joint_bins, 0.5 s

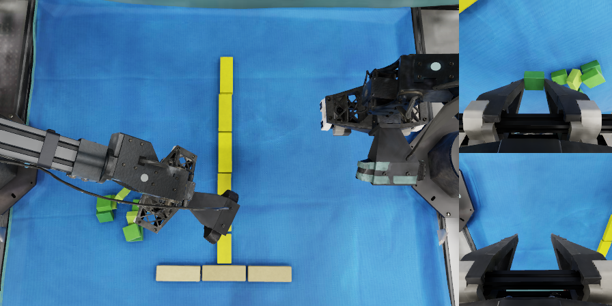R joints -8 -17 35 0 72 -98, 41 -220 164, 0 -1 -100, 0 100 -1, 47. L joints -10 19 16 3 68 14, -52 123 49, 10 22 -97, -90 43 1, 26. Camera -158 8 801, 23 -2 -97, 0 -100 2

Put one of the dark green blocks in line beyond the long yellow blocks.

128 128 128 128 128 128 181 160 133 118 143 127 203 52
